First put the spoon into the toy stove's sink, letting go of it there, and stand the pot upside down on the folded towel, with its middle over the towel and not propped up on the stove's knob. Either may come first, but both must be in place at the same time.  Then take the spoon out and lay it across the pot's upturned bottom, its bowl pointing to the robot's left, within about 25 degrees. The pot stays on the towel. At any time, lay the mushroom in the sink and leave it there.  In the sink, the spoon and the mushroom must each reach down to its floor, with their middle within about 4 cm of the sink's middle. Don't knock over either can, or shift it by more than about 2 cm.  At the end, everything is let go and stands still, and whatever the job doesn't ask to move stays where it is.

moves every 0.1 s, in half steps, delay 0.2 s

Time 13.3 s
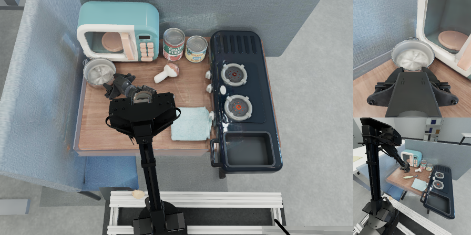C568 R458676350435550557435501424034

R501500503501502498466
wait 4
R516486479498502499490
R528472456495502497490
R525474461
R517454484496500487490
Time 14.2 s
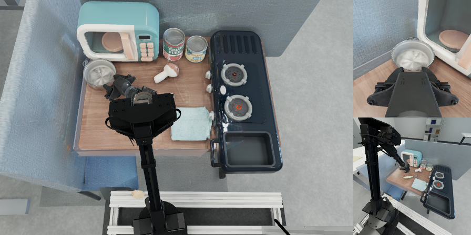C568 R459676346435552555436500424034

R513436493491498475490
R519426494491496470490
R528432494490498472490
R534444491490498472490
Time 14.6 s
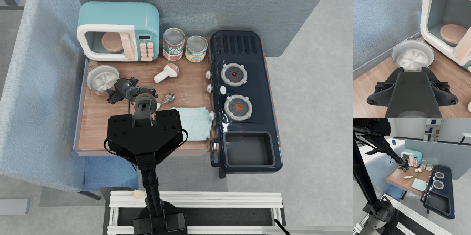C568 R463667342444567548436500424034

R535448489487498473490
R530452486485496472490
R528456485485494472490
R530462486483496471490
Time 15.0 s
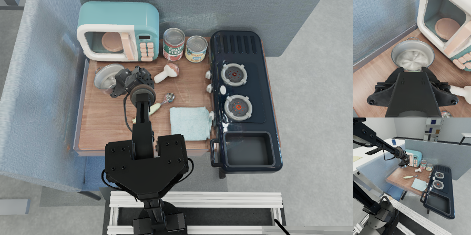C568 R469659340458581540436505423034

R532464487483496471490
R531470489483496471490
R532476487482498470490
R532478490480496469490
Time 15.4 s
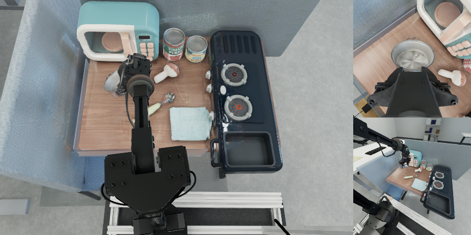C568 R476653336477594526440507421034

R531484489480496469490
R531486489480498469490
R532488487477498470490
R532488490479498471490
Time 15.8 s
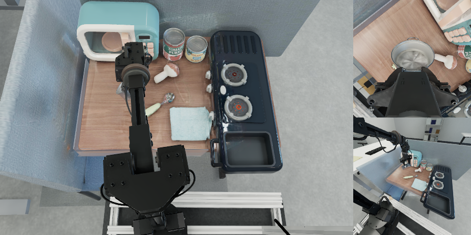C568 R482648334495599514442509419034

R531490489480498469490
R532494487480498469490
R529494488479498471490
R532494490478500468490
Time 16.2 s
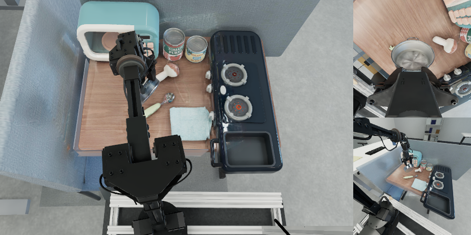C568 R489646332519598498446509416034

R532496490478500468490
R531500489478498468490
R531500489480498469490
R532502487478500468490
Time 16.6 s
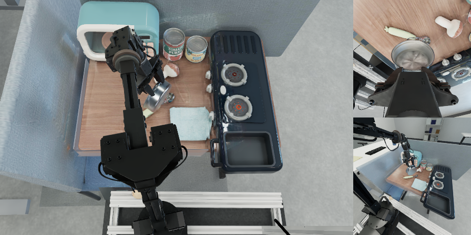C568 R495646330539590484449507415034

R533504488478498468490
R533510484475498469490
R533514479474500468490
R535514480475500467490
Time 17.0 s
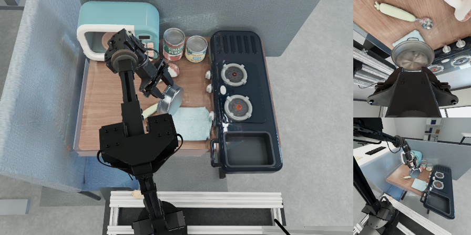C568 R501646328557577473451506413034

R539514482475500467490
R541516483476500467490
R541518481476502467490
R534530486479502471490
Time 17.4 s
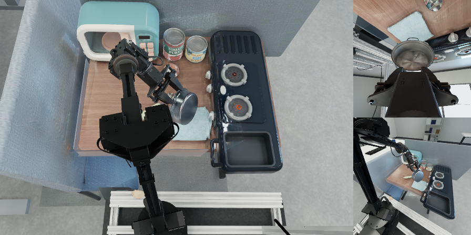C568 R508650325573558464454503411034

R527542491482500477490
R499546502490500488490
R473544513499500497490
R465542516
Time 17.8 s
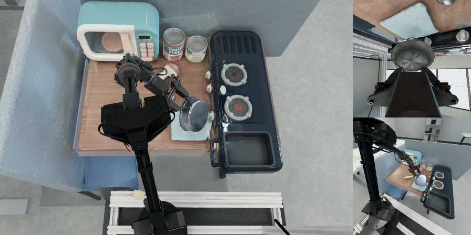C568 R511657324580542458453501411034

R461548514496502500490
R467554512496500500490
R478550509
R485544503
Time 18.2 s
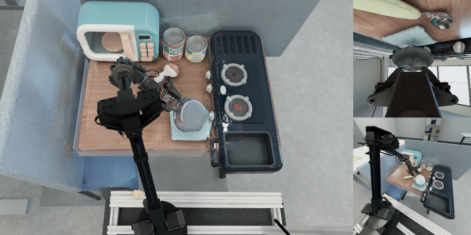C568 R505664327581541458453502412034

R490530502
R496528500
R496528500
R496528500
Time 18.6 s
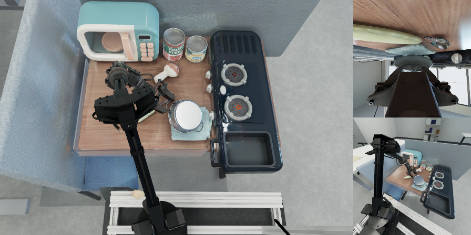C568 R502669328581540458453501412034

R497526501
R497522501
R498522499
R496522500
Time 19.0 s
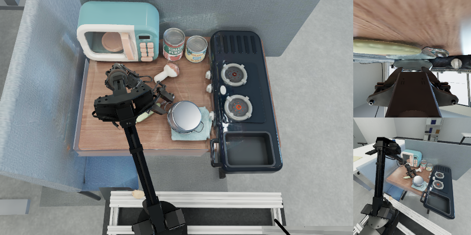C568 R501673329581540457453501412034

R496520500
R498516499
R501510498
R501508498
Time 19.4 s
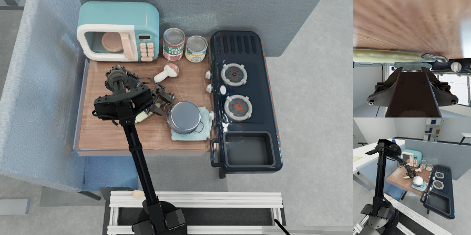C568 R501675329581540457453501412034

R499508497
R501508498
R501506498
R499504497
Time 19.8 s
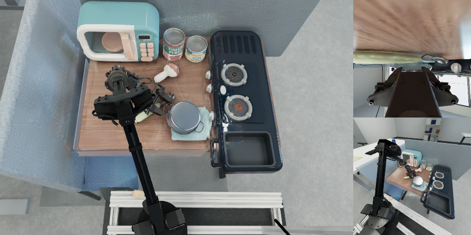C568 R501675329581540457453501412034

hold
hold
hold
hold
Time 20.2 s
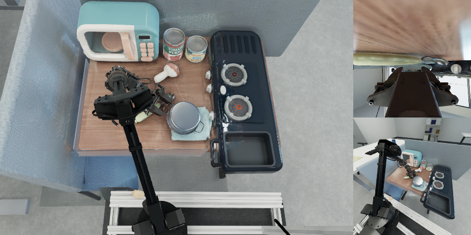C568 R501676329581541457453501412034

R502500501502500501514
R500500500500500500512
R500498500500500500509
R502494501
R502494501
R501494503
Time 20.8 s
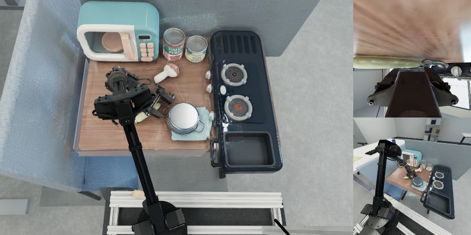C568 R500677329580542458453500412044

R502496501
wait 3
R487482507504506500500
R474466511507512499500
R481472510517522502500
R492482507524530501500
R496488503524532501500
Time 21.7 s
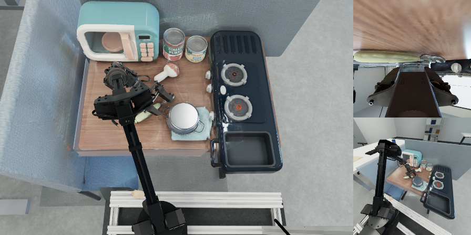C568 R498674331577545455447505416044

R501492503523532503500
R498494504523530503500
R497494505525530504500
R498494504525530504500
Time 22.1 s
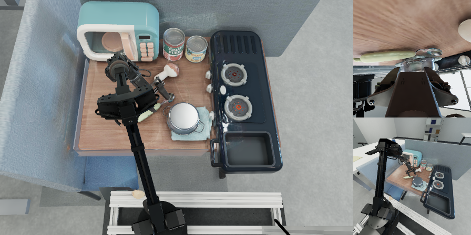C568 R497673331565555448430518431044

R497490505525530504500
R498494499521530502500
R499498493520530501500
R497498496521530502500
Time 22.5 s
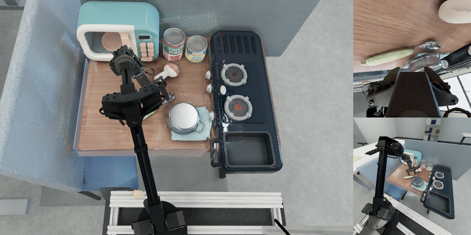C568 R495672330553563443416526452044

R496498498521530504500
R497496501523530503500
R497496501523530503500
R496496500523530503500
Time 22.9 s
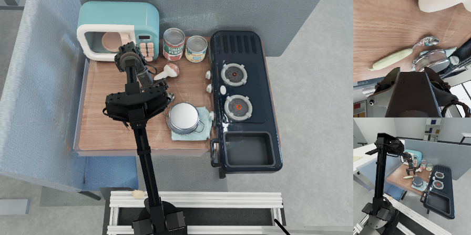C568 R494671330540573444408531475044

R496496500525530504500
R496498500523530503500
R496498500523530503500
R496498498524530501500
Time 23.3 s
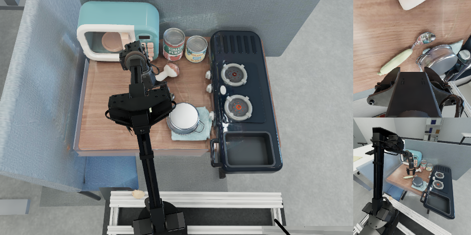C568 R493671330527582449405532500044

R496498498524530501500
R496496500523530503500
R496498498523530503500
R496498498523530503500
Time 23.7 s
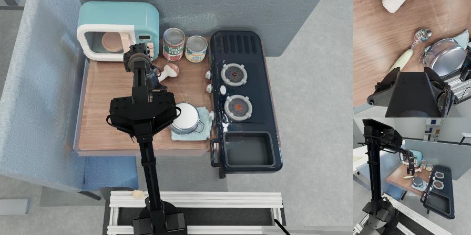C568 R491672330517590459408529525044

R495498497523530503500
R496500498523530503500
R496500498523530503500
R496498498523530503500
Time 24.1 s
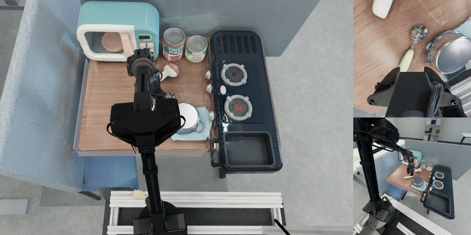C568 R490672329508596472415521549044

R497500496521530502500
R496500498523530503500
R494500499524528501500
R495502497521526502500
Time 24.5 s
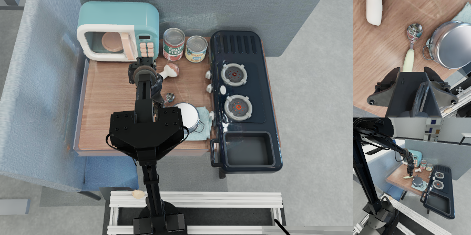C568 R489673329502599487428510568044

R493506496519522503500
R494506499512516502500
R494502499506506501500
R496498500
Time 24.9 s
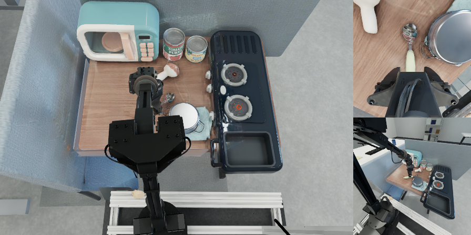C568 R489674328500600499440501580044

R496498500
R496498500
R497498501
R496498503
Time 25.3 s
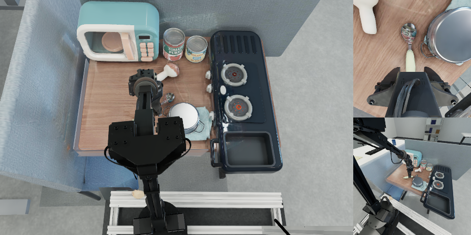C568 R489674328500600500440500580044

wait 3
R498516499498498499500
R498526499
R500530496
R502532492494498499500
R501526494495498502500
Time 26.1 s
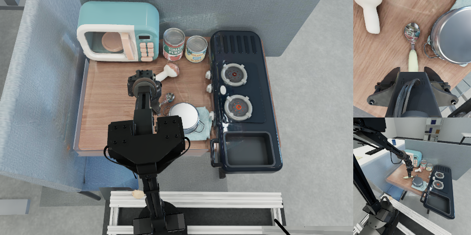C568 R488676329500600503440498580044

R500522496
R502520496
R502520496
R502522496
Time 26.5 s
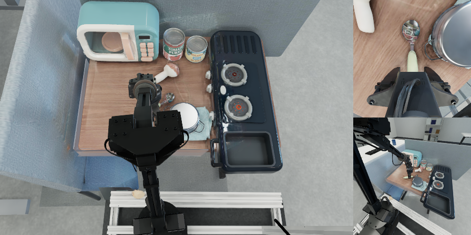C568 R487680329499600502440498580044

R503518495
R503510495496498498460
R502508496496498498460
R501506498498498499470
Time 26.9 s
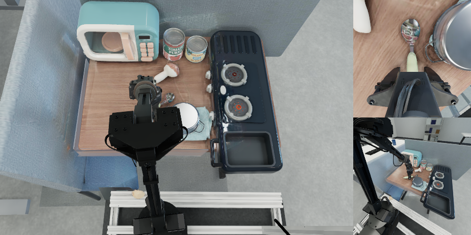C568 R488682329499600501440498580037

R501506498498500499480
R502506496498498499480
R501504498498498499480
R501504498
R501504498
hold
R501504498
R501504498
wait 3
R507468504501494498490
R515434510502486496490
R522424505501476498490
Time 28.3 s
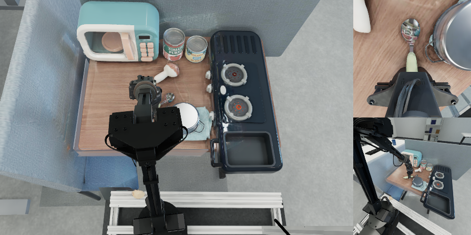C568 R488682329499600501438499579021

R526424502503468499490
R536438487498468499490
R542448479496468500490
R548452477496468498490
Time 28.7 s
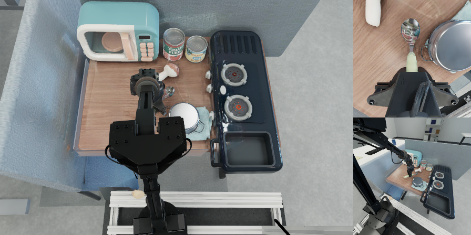C568 R492672327502600496420504560021

R550452478496470498490
R552456478496470498490
R554460478496468498490
R555462477496470498490
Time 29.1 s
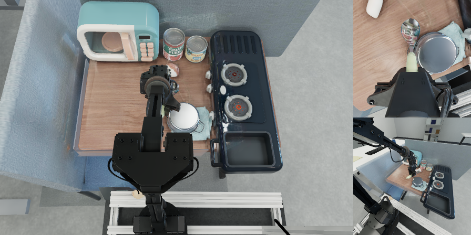C568 R500665323505600492407507536021

R557464478498470499490
R558466476496468498490
R559470474496468498490
R559472474496470498490
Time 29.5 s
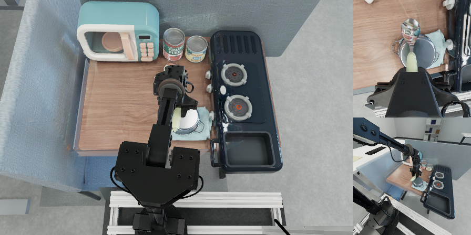C568 R511661319509599489401510508021

R558472476496470498490
R557474478497470496490
R558474479499470497490
R558476480499468497490
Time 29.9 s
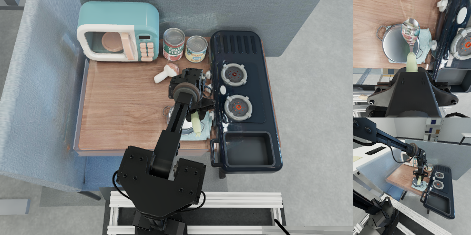C568 R522658315514598488403511480021

R559478481500470496490
R560478484500470496490
R562478485500470496490
R562482485498470495490
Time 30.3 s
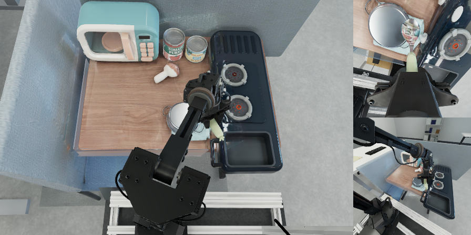C568 R532656310518597486412509453021

R562486485498468495490
R560488484498468495490
R561488482498470495490
R558490483497468496490
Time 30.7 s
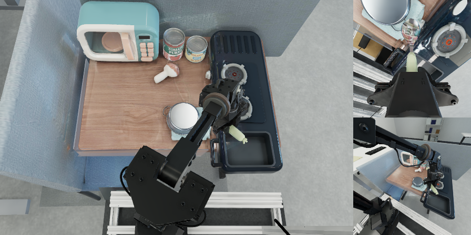C568 R543655307523596487429508430021

R558492483498468495490
R558494483498470495490
R558496480497470496490
R555500481497470496490
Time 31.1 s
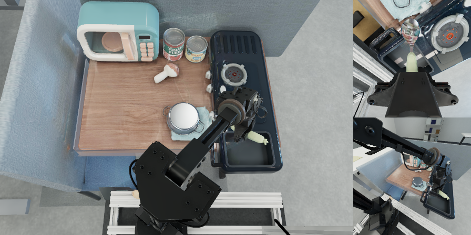C568 R552656304527596489448505415021

R554502483498470495490
R545516483496468495490
R538526479495468497490
R524534483496478498490
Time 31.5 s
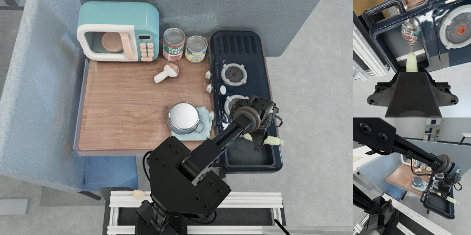C568 R563659302531595494476501403021

R510534489498490499490
R507526495498492499490
R505518498
R502512501
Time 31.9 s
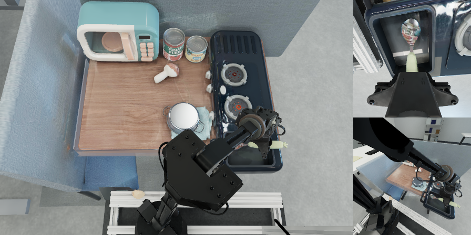C568 R566667300531595495490498401021

R502508501
R502506501
R502504501
R503502504505502496490
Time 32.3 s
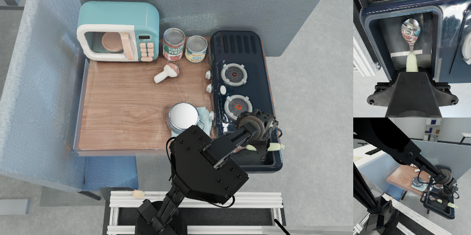C568 R566672300531595494491497400021

R501504503505502496490
R500502504
hold
R501496503
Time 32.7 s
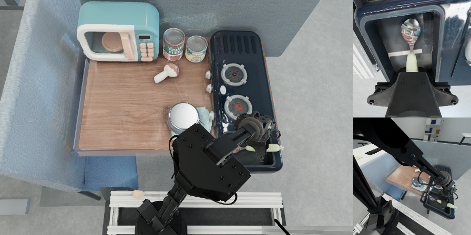C568 R566673300533594495490498401021

R501496503
R498496504
hold
hold
hold
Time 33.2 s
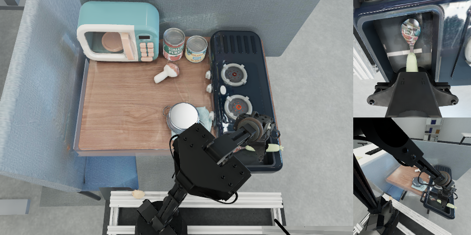C568 R566673300533594495490499401021

R500498500502500501520
R500498500500500500520
R500498500500500500515
hold
R503496499
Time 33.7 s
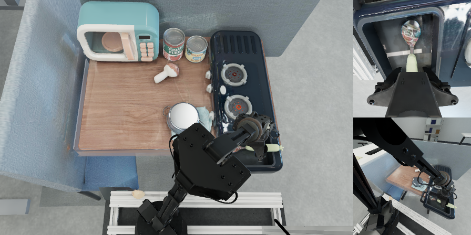C568 R566674300533594496490499401038

R504496500
hold
R492462503503500499500
R484426505
R491442509
R498476508
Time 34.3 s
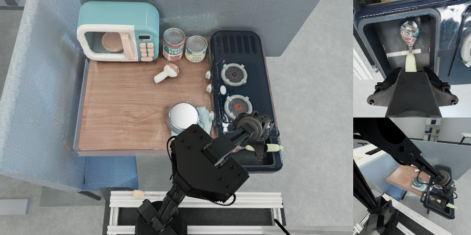C568 R564668300532595496489500401039

R498494504
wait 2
R504512500
R508524497501500503500
R511526497
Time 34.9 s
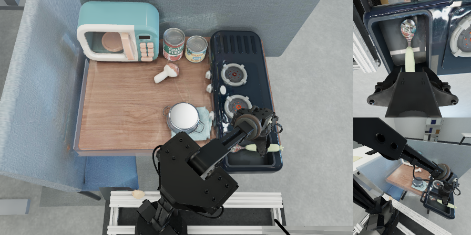C568 R564665302534594498490502401039

R511522497
R511518497
R511516497
R513516496
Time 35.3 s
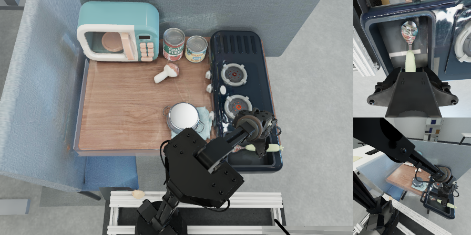C568 R565669301532595497490500400039

R512514495
R512516495501504498500
R509510496
R507506495498500499460
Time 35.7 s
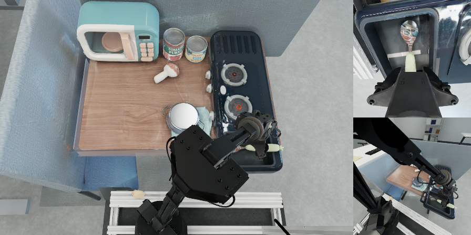C568 R566672301531595498490501401039

R508500497501500498460
R508500497501500498476
R505502498501502498480
R505500498501502498480
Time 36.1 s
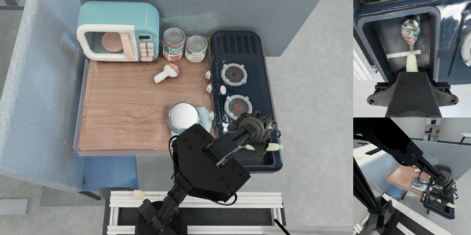C568 R566673301531595497490500401021

R505500498500500500480
R505500498
hold
hold
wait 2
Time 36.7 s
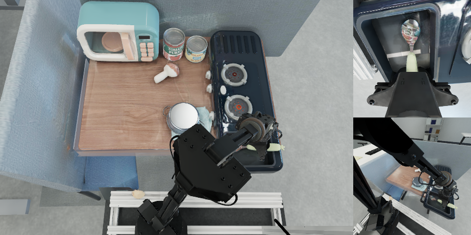C568 R567672301532595497489501401021

R497468501
R496436500
R483418511502496501490
R471412521504494505490
R449442528503496508490
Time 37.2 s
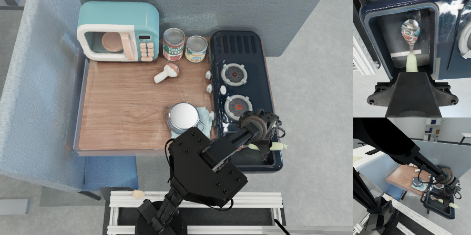C568 R566664301531595497490500401021

R430472531502496510490
R419486530502496514490
R446490517500496509490
R448494518501496507490
